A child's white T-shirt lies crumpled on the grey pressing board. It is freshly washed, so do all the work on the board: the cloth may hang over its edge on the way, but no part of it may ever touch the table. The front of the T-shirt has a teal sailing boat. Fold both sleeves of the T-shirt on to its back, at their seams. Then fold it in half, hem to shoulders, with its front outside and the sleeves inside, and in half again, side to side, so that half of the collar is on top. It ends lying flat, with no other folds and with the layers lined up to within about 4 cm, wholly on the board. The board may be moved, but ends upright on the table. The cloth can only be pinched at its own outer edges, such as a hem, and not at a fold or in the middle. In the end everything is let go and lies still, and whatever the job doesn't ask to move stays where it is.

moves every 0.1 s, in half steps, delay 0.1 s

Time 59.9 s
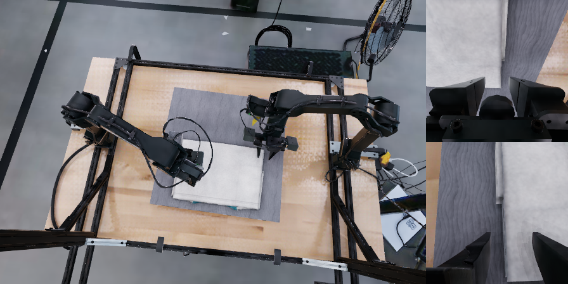C571 R542726312485582444402494519033 L473725313511592538401505516033

R507502507498492498500 L502508504
R504502504 L500506504504500502500
hold
hold
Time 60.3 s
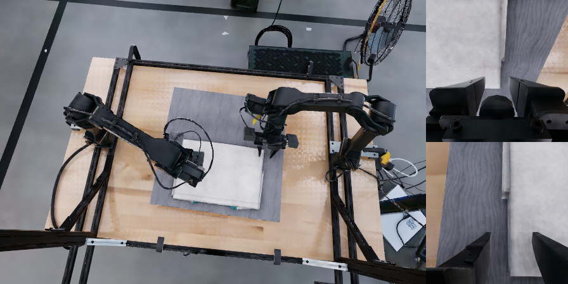C571 R543726313488581443401495514033 L473726314510591540401504516033

hold
hold
R500502496 L500504502
R500506494 L500508504
R497508492 L500510504
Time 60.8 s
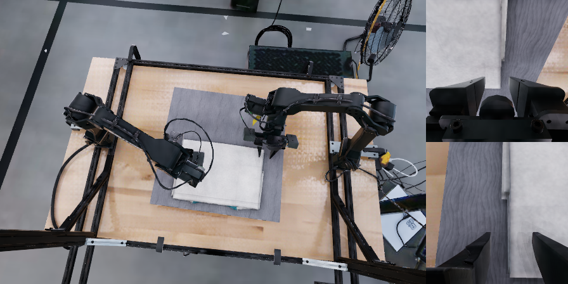C571 R543727312488581443401496514033 L473727314510591540401503516033

R497508492 L500510506
R498508494 L500508506
R500508494 L500508504
R500506494 L500508504
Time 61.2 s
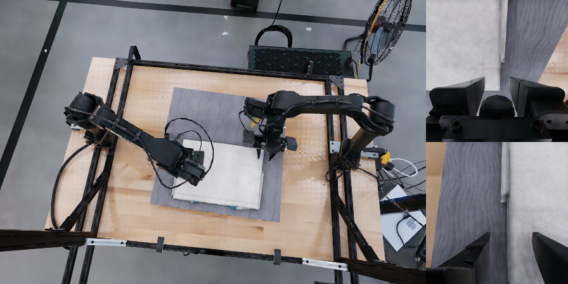C571 R542728311488581443401495514033 L473728315509591540401503516033

R500506494 L500510504
R500506494 L500508504
R498506494 L500508506
R498504496 L500506504
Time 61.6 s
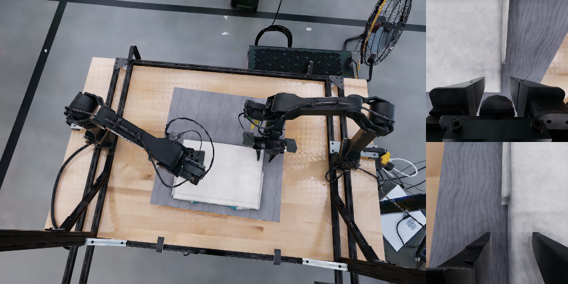C571 R542730310488581443401495514033 L474730316510591540401504516033

R500506498 L500508502
R500508498 L498508502
R500510500 L498510502
R500506500500498500467 L500506500500500502467
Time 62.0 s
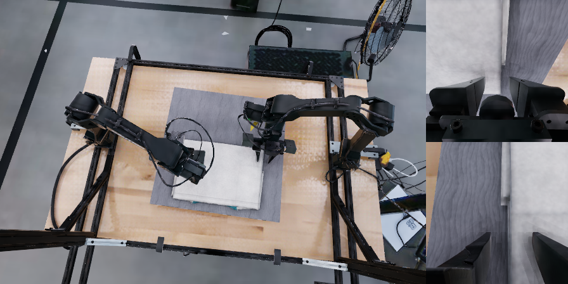C571 R542731309488581443401495514033 L474731316510591540401504516033

R500502500500500500467 L500502500500500500467
R500500500500500500480 L500500500500500500480
R500502500500500500489 L498502500500500502489
R502500500500500500489 L500502500500500502489
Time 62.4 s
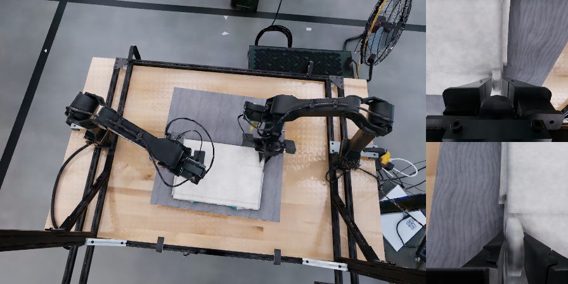C571 R542731309488581443401495514012 L474732316510591540401504516012

R500500500500500500489 L500502500500500500489
hold
hold
hold
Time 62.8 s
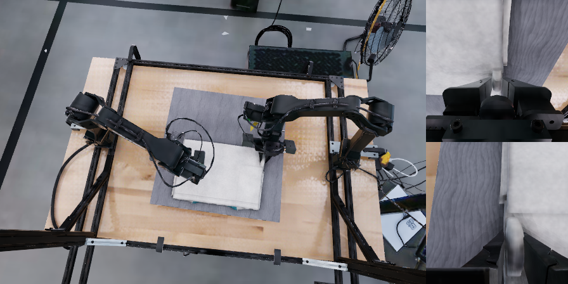C571 R542731309488581443401495514012 L474732316510591540401504516012

hold
R501498492500508496490 L503498512500508502490
R501498484499516492490 L508496523500518506490
R500496480497522490490 L510496527500522506490
R499496486498516494490 L508496519500516504490
R499498484498516494490 L510496519500514502490
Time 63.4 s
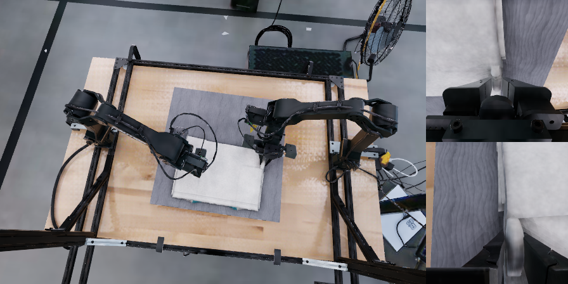C571 R542731307486581444403501525012 L475731320510592539404500527012

R497496482498518494490 L512494523502518502490
R496494478498520494490 L514494527502520504490
R499496484500516496490 L512494521502518504490
R497496484500518496490 L514494521500516502490
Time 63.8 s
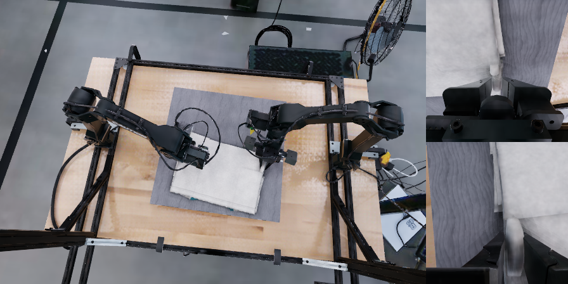C571 R542731303483582445407505536012 L477731324512592538408497538012

R495496482498520494490 L514496523500518504490
R494496480498520494490 L516496527502520504490
R495496482498518496490 L514496523502518504490
R495498484498518496490 L516496521502518502490
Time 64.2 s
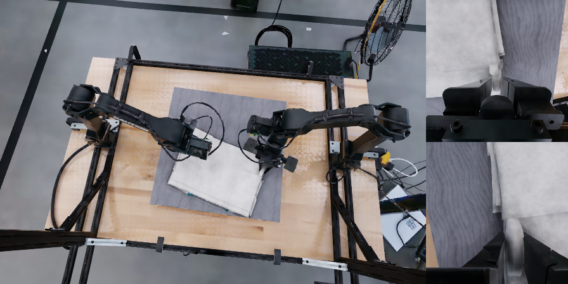C571 R542730300478582447413508548012 L479730329514592537413494549012

R491498485496518496490 L518496523502520502490
R491498483496520496490 L520498522502520502490
R493498483498518496490 L518498521502518502490
R491498485498518498490 L518498521502518502490
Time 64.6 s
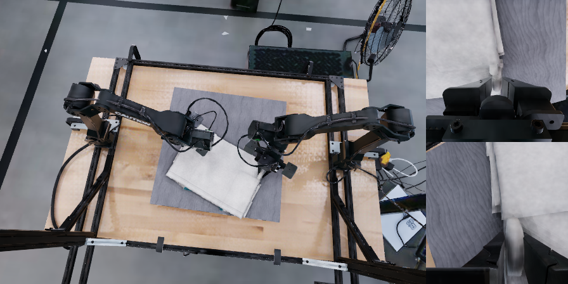C571 R540731297474582449420511559012 L483730333518592536421492560012

R489498485498518498490 L520498522502518504490
R489498485498520496490 L522498520502520504490
R489498487496518496490 L520498518502518502490
R489498487496518498490 L522498518502518500490
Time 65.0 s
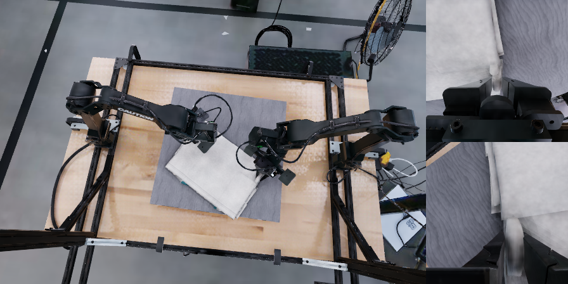C571 R539731294469582452429514569012 L486730337520592534429489570012

R489498487496520498490 L524498518502520500490
R487498485496520496490 L524500518502520502490
R487498487496518496490 L523498516502518502490
R487498489498518498490 L523498516500518500490
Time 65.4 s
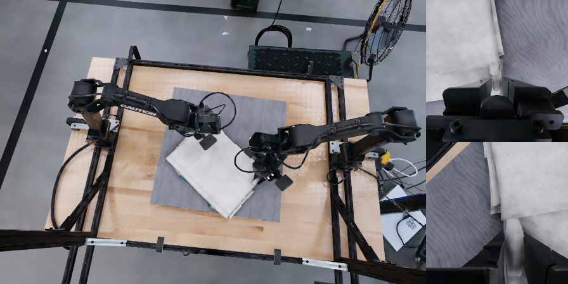C571 R537731292465582454439517577012 L490730340523592532439488579012

R485498489496520498490 L526496518500520500490
R485498489496520498490 L526498518502520500490
R485500491496518498490 L525498516502518500490
R485500491496518496490 L527498512500518500490
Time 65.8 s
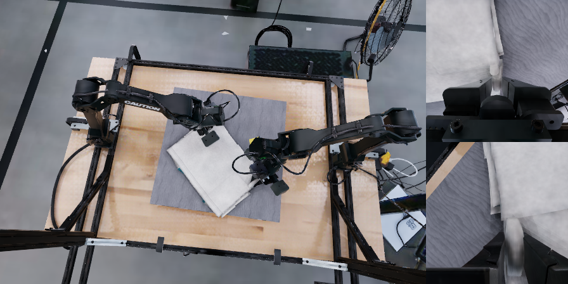C571 R534731289460581458449519584012 L495731344527592529450487586012

R483498491496520496490 L527498512500518500490
R481498492496520498490 L527498514500520500490
R483496491496518500490 L525498514500518500490
R483498493496518498490 L527496512500518498490
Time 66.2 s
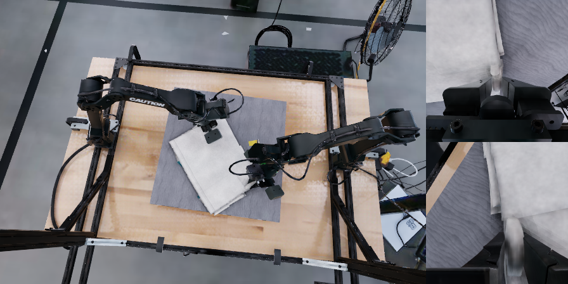C571 R531731288456581462461521590012 L499731346530592525462487592012

R482498495496518498490 L529496510502520498490
R482498495496520500490 L529496510502520500490
R482498495496518500490 L527498510502518500490
R490498497498510500490 L517498507500510500490
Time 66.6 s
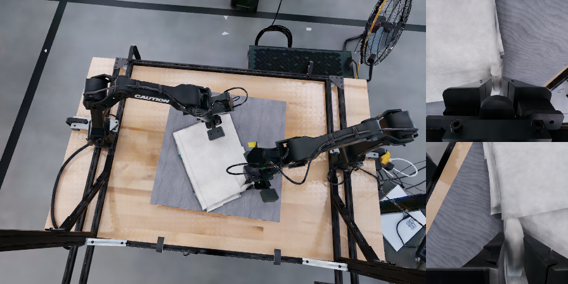C571 R528731286452581466473524593012 L504730349533592522474487596012

R490500501498510498490 L516498505500510500490
R488498499498512500490 L518498505500512498490
R486496499498514500490 L520498504502514498490
R486498499498514500490 L520496502502514500490
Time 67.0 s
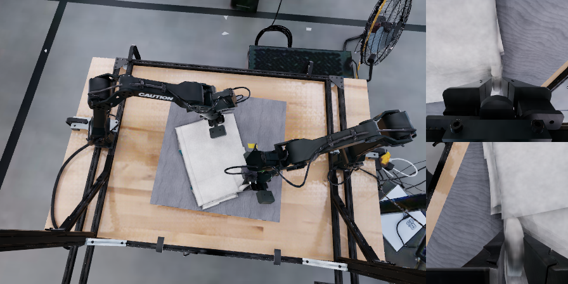C571 R526731286450580468481525595012 L508731350535592519481487597012

R488498499498512500490 L518496503500512500490
R490498499500510500490 L516498503500510500490
R492498499500508500490 L512498503500506500490
R492498501500506500490 L512498501502506500490
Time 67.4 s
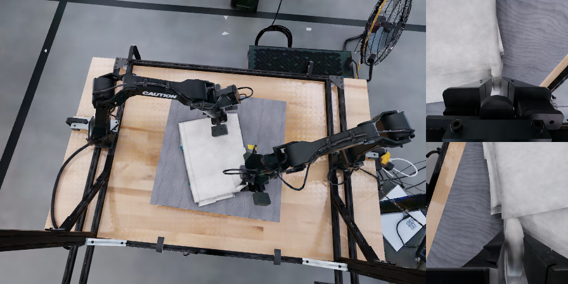C571 R524731286447580472488525596012 L511731351536592517489486598012

R492500501500506500490 L512496501502508498490
R492500501498508500490 L512498499502508498490
R492498503498508500490 L512498499500506498490
R492498503500508500490 L512498499500506500490
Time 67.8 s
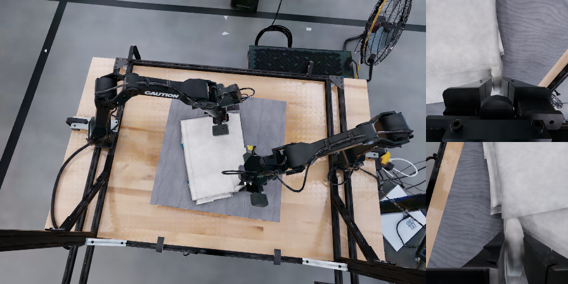C571 R523731285446580474492526596012 L512731351537592516493485599012

R492498501500506502490 L512496501500508500490
R492498501500506502490 L510498501502508500490
R494500502500506500490 L510498499500506500490
R494498502500508500490 L510498499500506500490
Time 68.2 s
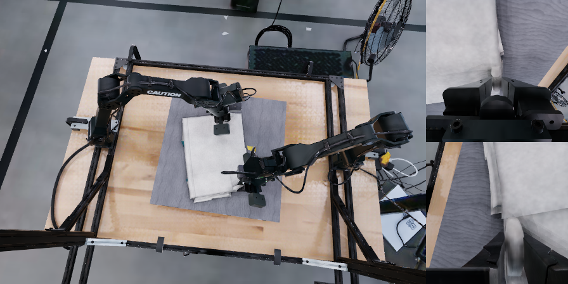C571 R522731285445580476496526597012 L514731351537592515497485599012

R494498500500508500490 L512498499502506498490
R492500501500506500490 L512498499502508498490
R492498501500506500490 L510500499500508500490
R496498502 L506498502
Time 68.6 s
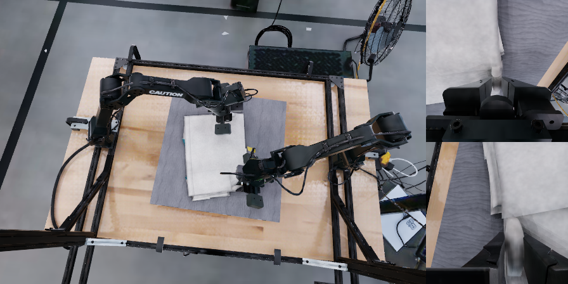C571 R521731285444580479500526597012 L516731352538591514502484599012

L504498498
hold
L502498498
hold
L500498498500500500521
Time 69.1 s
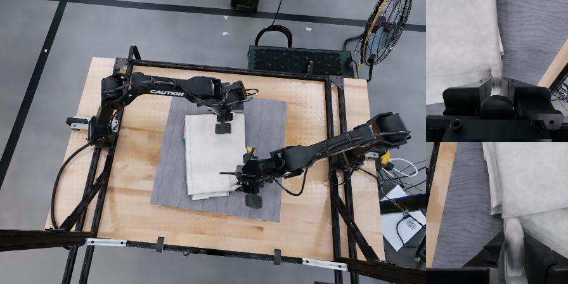C571 R520731286444580480502526597012 L516731352538592513503484599012

L500498498500500500521
L502498500500500498517
hold
hold
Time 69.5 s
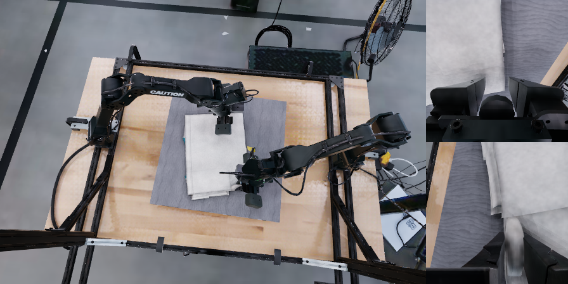C571 R520731286444580480502525597012 L517731351538591513504485599032

hold
hold
R500466504486500499490 L492452497502500496500
R499428510470500500490 L484404495501500490500
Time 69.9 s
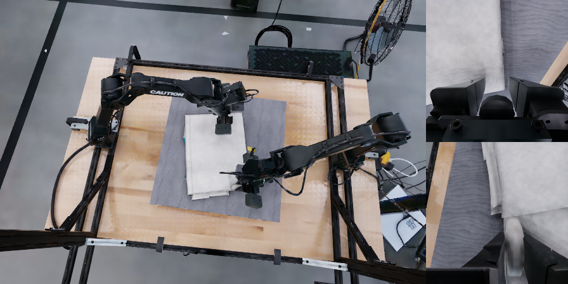C571 R520730286444580480502526597012 L516730351539591513503485599032

R498402524466500501490 L461386493501500488500
R501398536468500501490 L441398491501500492500
R500402552470500500490 L429408490502500494500
R501410564472500500490 L427408488502500494500
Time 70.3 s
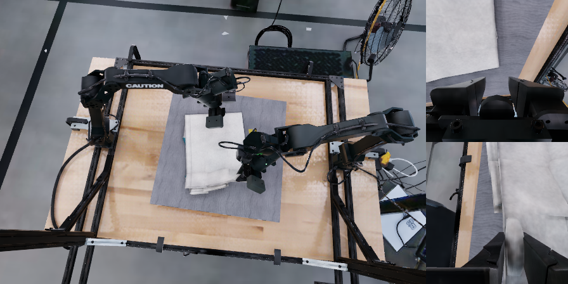C571 R520712292443574464504547588012 L508709350545588513503484599032

R500442550480498500490 L447436490
R501470532488498501490 L470462496
R500484520492498501490 L484478497
R500486522492500501490 L482476499500500498500
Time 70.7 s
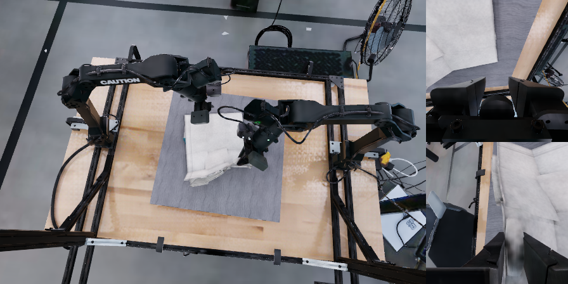C571 R520702301443568454504558581012 L499697348547587514502483599032

R500484522492500501490 L482476497
R500484522494500500490 L482476497502500498500
R500484522494500500490 L482476497
R500486522492500499490 L482476495500500496500
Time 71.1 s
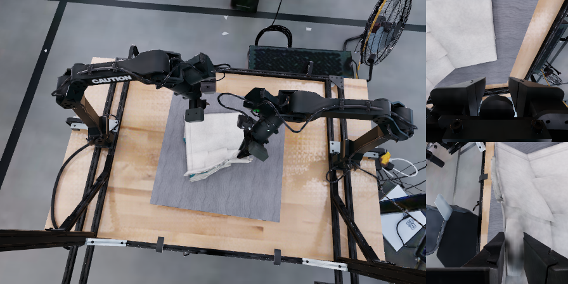C571 R519699305443566451504562579012 L496692348548587514502483598032

R499490512 L490484499
R499492514496498500490 L490486499
R500492520494498502490 L486482499
R500492526492500501490 L482476497
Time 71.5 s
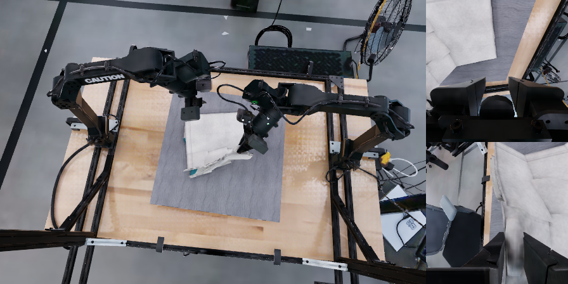C571 R519697309443564448504565576012 L493688347549586514502482598032

R500492524492500501490 L480474498500500498500
R500492524494500500490 L482476497
R500494526494500500490 L482476497
R498492526492498501490 L482478497502498498500
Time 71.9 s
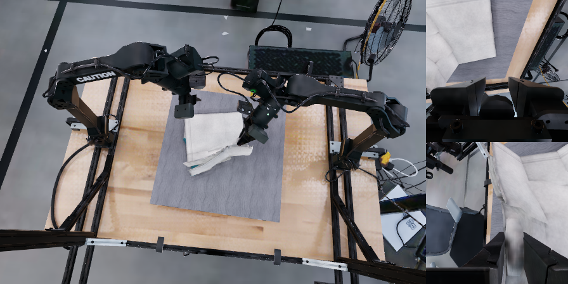C571 R519696314443561446504569572012 L489683347550586515502482598032

R498492526492498501490 L482476497
R499494516 L490486499
R499498516496500500490 L496494500
R500502522494500500490
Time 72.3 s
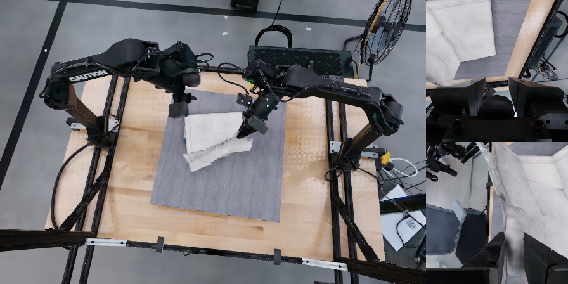C571 R519695319443559443504572570012 L486679346551585515501482598032

R500502528494500500490
R500500528494500500490
R498500528
R498502528494500500490
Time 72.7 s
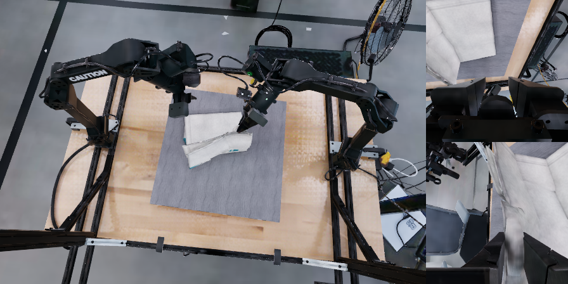C571 R519695324442556441504574567012 L486679346551585515501482598032

R500502528494500500490
R500500522
R500504522494498498490
R500508524490498499490
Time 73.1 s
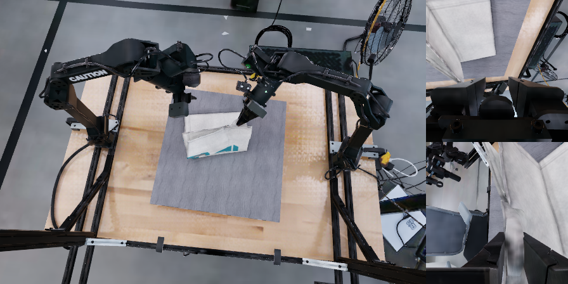C571 R519696329442554439504577564012 L486679346551585515501482598032

R500510526488500501490
R498508526488500501490
R498510526488500501490
R500508526490500501490
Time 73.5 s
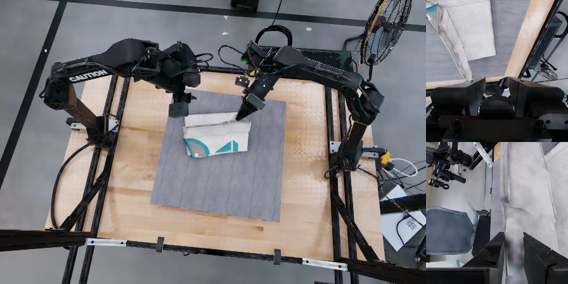C571 R519698334443549435505582558012 L486679346551585515501482598032

R500510524490500501490
R498512522492500501490
R498516522494500500490
R500518522494500500490
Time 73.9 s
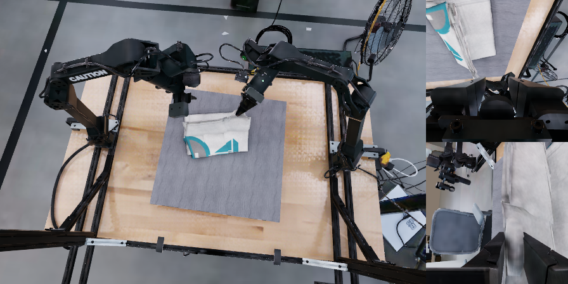C571 R519701339442545432505585552012 L486679346551585515501482598032

R500518520494500500490
R500518522494500500490
R500518520494498500490
R500516520
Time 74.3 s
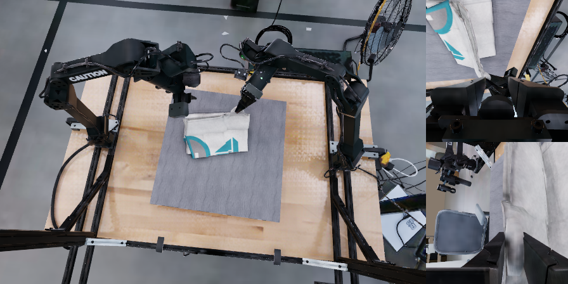C571 R519705343442542430505587549012 L486679346551585515501482598032

R499510514496500502490
R499512510
R499516508
R499518508
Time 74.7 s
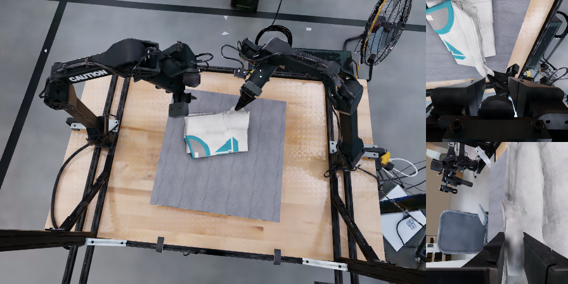C571 R519707346442540429504588547012 L486679346551585515501482598032

R501516508
R500514506498500500490
R500512506
R498512504
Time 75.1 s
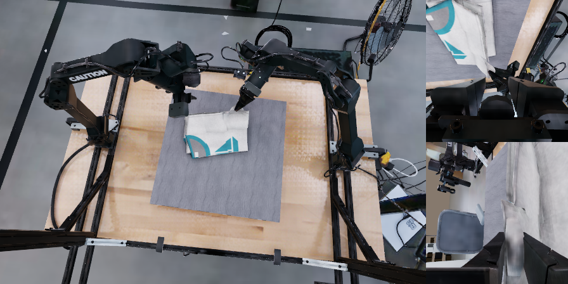C571 R520711348442540429504589546012 L486679346551585515501482598032

R498510504
R498508504
R500510504498500500490
R500508504
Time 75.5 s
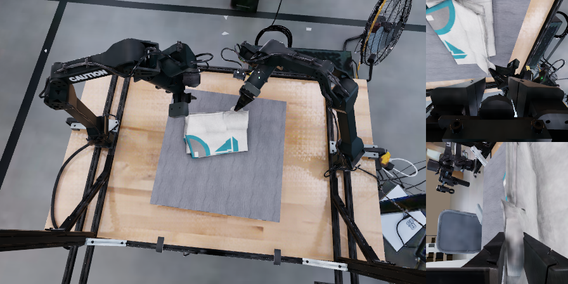C571 R520713348442540428504589546012 L486679346551585515501482598032

R500508504
R498508502
R498508502
R500506504
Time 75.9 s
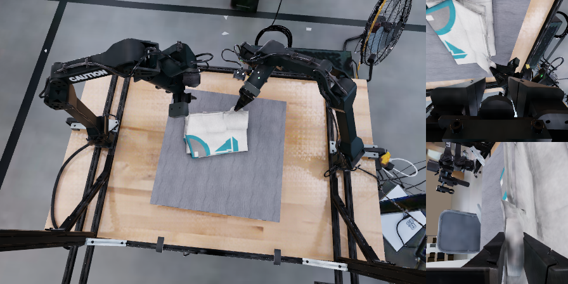C571 R520714349442539428504589545012 L486679346551585515501482598032

R500508504
R500508504498500500490
R498508504
R498506502
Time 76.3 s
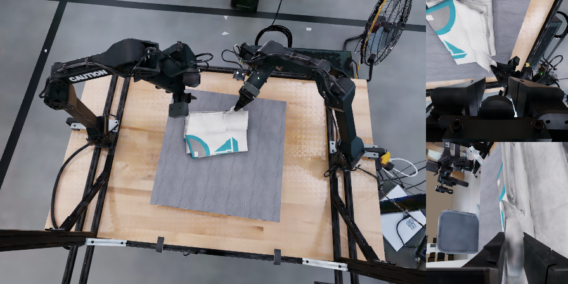C571 R520716350442539428504589545012 L486679346551585515501482598032

hold
hold
hold
hold
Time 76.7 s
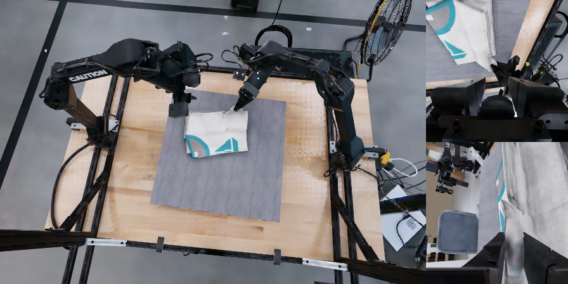C571 R520717350442538428504589544012 L486679346551585515501482598032

hold
R500500500498500500517
R500500500498500500517
R500500500500500500514
hold
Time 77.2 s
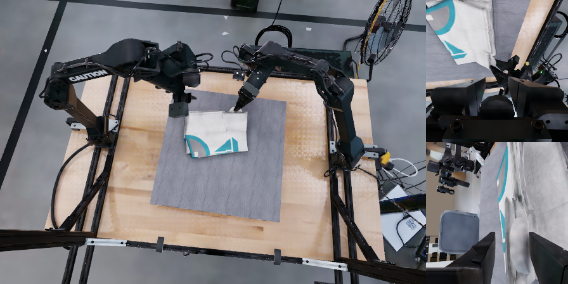C571 R520717350442538428504590544027 L486679346551585515501482598032

hold
hold
hold
R504474504505500514500
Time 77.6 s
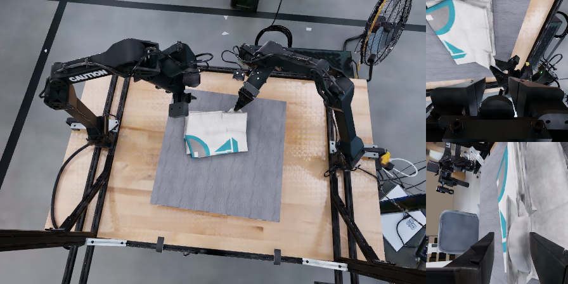C571 R520717350442538428504590544028 L486679346551585515501482598032

R507448507510500525500
R510426505513500533500
R514420503513500533500
R522414496511500533500
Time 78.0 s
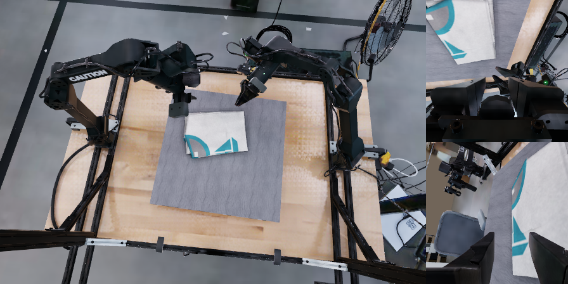C571 R521706351436532430489586550028 L486679346551585515501482598032

R525408492513500533500
R527404490513500533500
R527402490513500533500
R527402490513500533500
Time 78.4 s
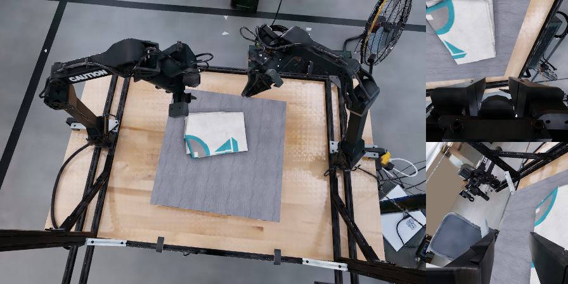C571 R524688350430523433471577557028 L486679346551585515501482598032

R527404490513500533500
R518442495508500519500
R506482498502500506500
hold
